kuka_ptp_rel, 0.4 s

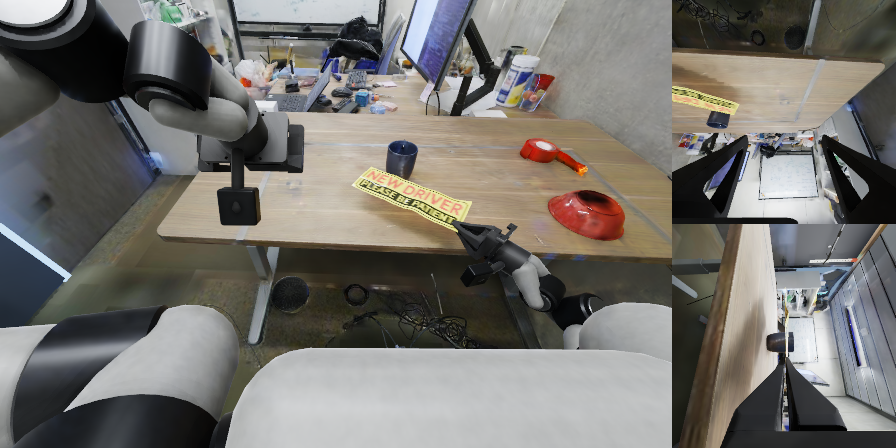R joints 32 21 33 -127 -45 -61 -20, 443 -206 71, 75 66 0, 1 -2 100, 2. L joints 29 102 92 -142 12 -43 -81, 403 171 247, 56 2 -83, -2 100 2, 89. Torso joints 600. Camera 64 58 472, 69 0 -72, 0 -100 1

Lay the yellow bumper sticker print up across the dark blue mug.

R: PTP_REL {A1 -9.28, A2 1.25, A3 -3.07, A4 -0.15, A5 4.74, A6 9.16, A7 -8.20}
R: GRIP(0.0)
